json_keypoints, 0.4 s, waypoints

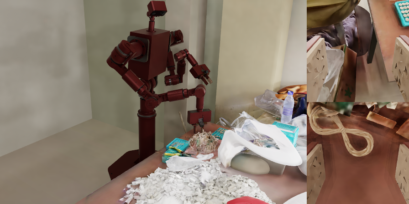R 472 -191 28, 1 -1 -100, -74 -68 0, 41. L 422 137 260, 72 -26 -64, -34 -94 0, 37. Base. Head -34 57. Camera 1000 -1878 863, -42 84 -34, 89 45 0
{"right": {"points": [471.1, -190.6, 147.7, 494.0, -170.7, 27.7, 449.4, -211.8, 27.7]}, "left": {"points": [334.9, 168.3, 336.9, 411.8, 110.2, 259.9, 431.3, 164.1, 260.0]}, "base": [0.0, 0.0, 0.000], "head": [-0.594, 1.000]}

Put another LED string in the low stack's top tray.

{"right": {"points": [471.1, -189.4, 139.5, 490.6, -172.7, 19.6, 452.9, -207.3, 19.5]}, "left": {"points": [334.8, 168.3, 336.9, 411.9, 110.6, 260.0, 431.1, 163.6, 260.1]}, "head": [-0.593, 1.000]}
